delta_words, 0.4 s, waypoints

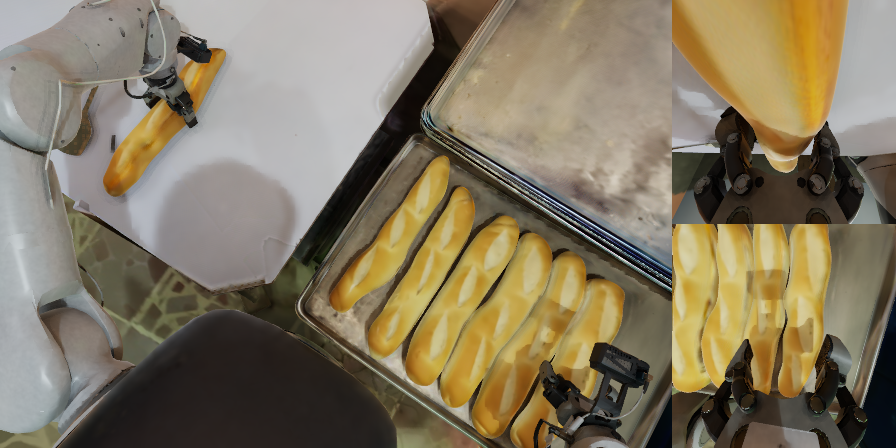R 393 784 -73, 26 81 52, 89 1 -46, 93. L -343 875 462, -10 99 -13, 83 1 -55, 77. Camera 890, 0 97 24, 100 0 0

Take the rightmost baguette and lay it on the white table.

R right 32 down 7 near 29 tipnear 1 cw 4 open 1 L right 2 down 2 near 1 tipaway 0 close 5
